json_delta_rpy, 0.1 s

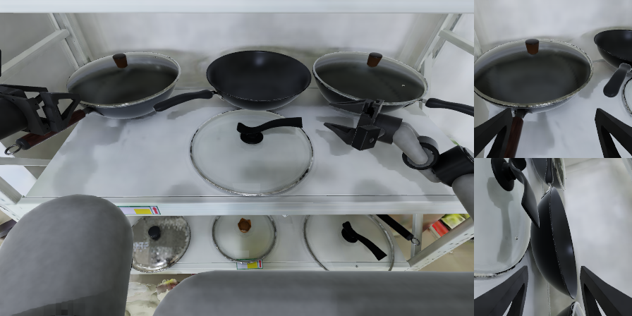R 519 -162 -304, 58 81 -11, 28 -7 96, 46. L 475 417 -229, 95 -26 -18, -27 -96 -1, 76. Base. Camera 63 60 21, 70 0 -72, 0 -100 0

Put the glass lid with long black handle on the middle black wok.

{"right": {"position": {"x": -7.1, "y": 5.0, "z": -2.8}, "rotation": {"roll": -2.1, "pitch": -3.5, "yaw": 4.0}, "grip": 0.50}, "left": {"position": {"x": 0.0, "y": 0.5, "z": -0.3}}}
